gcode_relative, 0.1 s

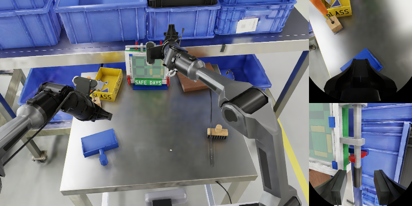R 577 -86 190, 90 -5 -44, 44 -2 90, 45. L 317 179 120, 44 -18 -88, -38 -92 0, 0. Camera -196 19 736, 67 -4 -75, -7 -100 -2

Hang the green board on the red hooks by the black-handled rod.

T1 G91 G1 X-8.6 Y-1.2 Z4.4 A-0.2 B0.0 C-0.3 S46.0
